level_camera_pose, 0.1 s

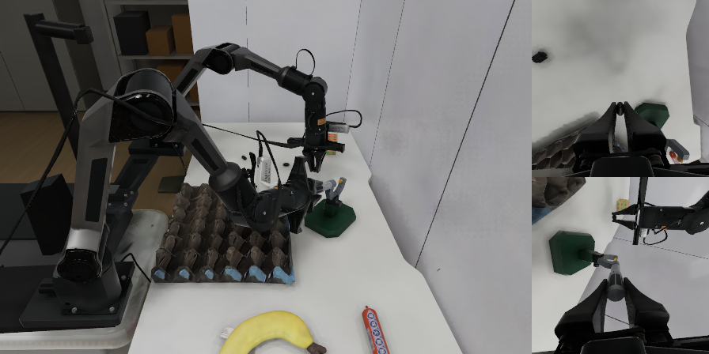R 113 449 617, 63 31 71, 6 -93 36, 24. L 145 525 833, 7 99 -11, 88 -11 -46, 11. Camera 598, 0 56 83, 100 0 0
R528612404563531571506407536024 L536631458507599489588489454011

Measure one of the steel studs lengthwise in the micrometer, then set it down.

R528612404563531571506407536017 L533641464500600499591500458000
